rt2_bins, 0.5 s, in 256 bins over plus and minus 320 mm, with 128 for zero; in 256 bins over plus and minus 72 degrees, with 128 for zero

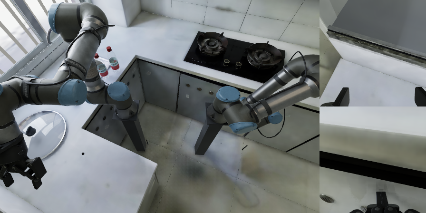R 194 -617 633, 82 -4 -57, -5 -100 -1, 0. L -530 435 1175, -57 0 -82, 0 100 0, 87. Camera -563 1 1723, 52 7 -85, 7 -100 -4

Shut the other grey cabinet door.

0 117 124 133 128 130 128 133 128 128 128 128 128 128 1
